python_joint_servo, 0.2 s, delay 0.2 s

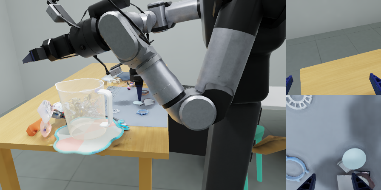R joints -85 -34 73 -101 -81 87 -22, 303 -26 45, 0 0 -100, 30 -95 1, 48. L joints -23 12 11 -129 16 70 92, 534 221 240, 95 -14 -27, -15 -99 -2, 103. Camera 111 752 346, 21 -92 -34, -98 -22 0
right.servo_j([-1.477, -0.597, 1.273, -1.756, -1.420, 1.522, -0.380])
right.gripper.move(0.048)
left.servo_j([-0.397, 0.201, 0.198, -2.256, 0.283, 1.225, 1.612])
left.gripper.move(0.103)

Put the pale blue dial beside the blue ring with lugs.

right.servo_j([-1.433, -0.697, 1.248, -1.771, -1.426, 1.503, -0.283])
right.gripper.move(0.044)
